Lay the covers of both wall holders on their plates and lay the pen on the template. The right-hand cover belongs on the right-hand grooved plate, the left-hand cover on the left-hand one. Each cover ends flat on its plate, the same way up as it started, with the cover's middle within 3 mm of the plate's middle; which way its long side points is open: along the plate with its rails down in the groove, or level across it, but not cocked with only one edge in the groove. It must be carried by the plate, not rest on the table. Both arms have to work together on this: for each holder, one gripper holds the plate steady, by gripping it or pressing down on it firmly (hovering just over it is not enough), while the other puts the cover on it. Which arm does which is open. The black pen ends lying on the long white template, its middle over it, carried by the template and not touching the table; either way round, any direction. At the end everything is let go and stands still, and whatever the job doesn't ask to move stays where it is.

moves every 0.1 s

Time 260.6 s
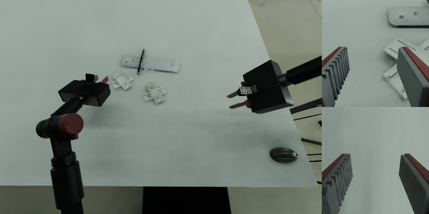C569 R568619302457590500499500600038e624584245 L435624332510550586599501489039e453606204

L490497494
L496499499
L500500500
hold
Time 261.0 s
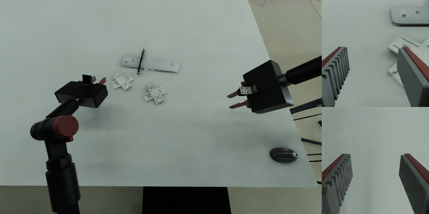C569 R568620302457590500499500600038e624584245 L433624331509550586599501489039e452607203

hold
hold
hold
hold
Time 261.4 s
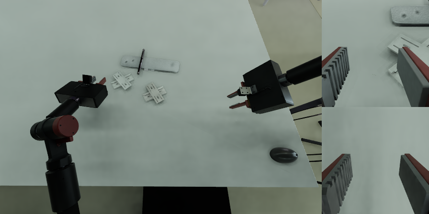C569 R568620302457590500499500600038e624584245 L433624331509550586599501489039e452607203

hold
hold
hold
hold
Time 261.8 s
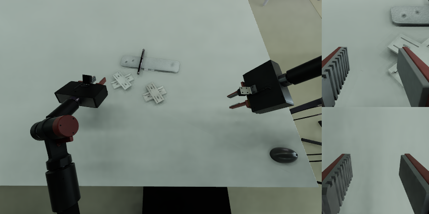C569 R568620302457590500499500600038e624584245 L433624331509550586599501489039e452607203

hold
hold
